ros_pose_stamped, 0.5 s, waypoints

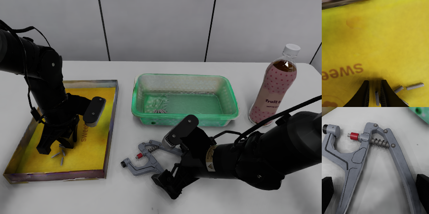R 285 -26 19, 43 54 -72, 78 -63 -1, 98. L 342 219 21, -1 1 -100, -99 12 2, 12. Camera 15 2 445, 73 0 -68, 1 -100 1
right_pose: {position: {x: 0.2854, y: -0.0264, z: 0.0193}, orientation: {x: -0.838, y: -0.399, z: -0.334, w: 0.164}}
right_gripper: {position: 0.0976}
left_pose: {position: {x: 0.3419, y: 0.2187, z: 0.0211}, orientation: {x: 0.665, y: -0.747, z: -0.008, w: 0.003}}
left_gripper: {position: 0.0118}

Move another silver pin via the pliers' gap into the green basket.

right_pose: {position: {x: 0.2863, y: -0.0278, z: 0.0154}, orientation: {x: -0.839, y: -0.395, z: -0.336, w: 0.165}}
right_gripper: {position: 0.0988}
left_pose: {position: {x: 0.3428, y: 0.2296, z: 0.0217}, orientation: {x: 0.668, y: -0.744, z: -0.008, w: 0.002}}
left_gripper: {position: 0.0108}
